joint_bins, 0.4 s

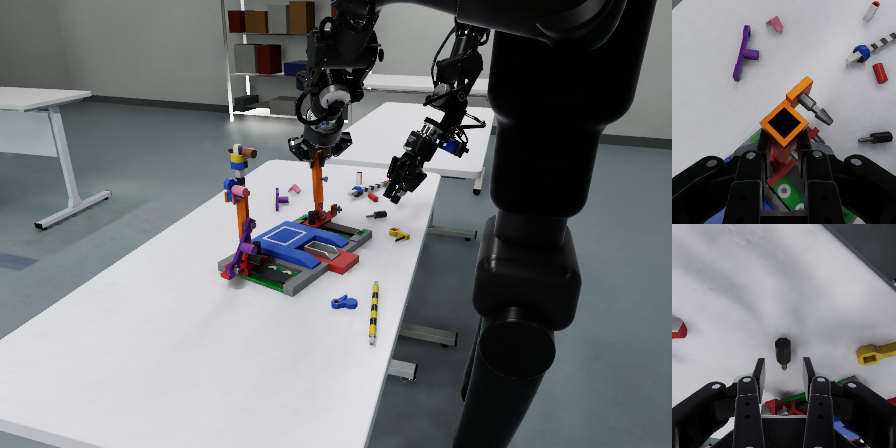R joints 76 -42 -39 108 98 0 20, 317 -188 54, 38 33 -86, -66 75 0, 36. L joints -101 2 41 -72 53 0 -6, 454 -42 167, 37 -58 -73, -81 -58 5, 22. Camera 28 912 470, 34 -85 -40, -93 -37 0

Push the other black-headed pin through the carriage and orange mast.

128 128 128 128 128 128 128 104 127 129 129 120 130 136 135 0
